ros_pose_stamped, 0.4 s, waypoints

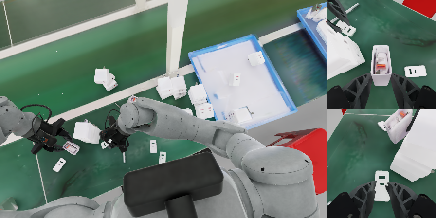R 239 197 31, -11 63 -77, 98 18 0, 23. L 265 353 57, -30 -26 -92, -65 76 0, 28. Camera 77 7 823, 30 -7 -95, -24 -97 0
right_pose: {position: {x: 0.2386, y: 0.1966, z: 0.0312}, orientation: {x: -0.600, y: -0.724, z: -0.219, w: 0.261}}
right_gripper: {position: 0.0227}
left_pose: {position: {x: 0.2654, y: 0.3533, z: 0.0572}, orientation: {x: 0.338, y: -0.919, z: 0.070, w: 0.190}}
left_gripper: {position: 0.0283}

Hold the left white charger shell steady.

right_pose: {position: {x: 0.2385, y: 0.1966, z: 0.0312}, orientation: {x: -0.600, y: -0.724, z: -0.219, w: 0.261}}
right_gripper: {position: 0.0181}
left_pose: {position: {x: 0.2149, y: 0.3675, z: 0.0646}, orientation: {x: 0.396, y: -0.885, z: 0.031, w: 0.242}}
left_gripper: {position: 0.0147}
